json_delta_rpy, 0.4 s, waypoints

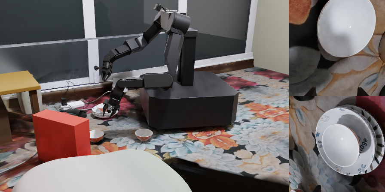R 582 -207 240, 26 53 -80, -34 -73 -59, 27. L 576 315 161, 41 -7 -91, 89 -19 42, 35. Base. Camera 575 1969 890, -13 -93 -34, -99 14 0

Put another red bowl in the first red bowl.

{"right": {"position": {"x": 0.0, "y": 0.1, "z": 0.0}, "grip": 0.28}, "left": {"position": {"x": 16.0, "y": 26.3, "z": -48.8}, "rotation": {"roll": 0.3, "pitch": -0.1, "yaw": 2.8}, "grip": 0.36}, "base": {"forward": 0.0, "left": 0.0, "turn_left": 0.1}}
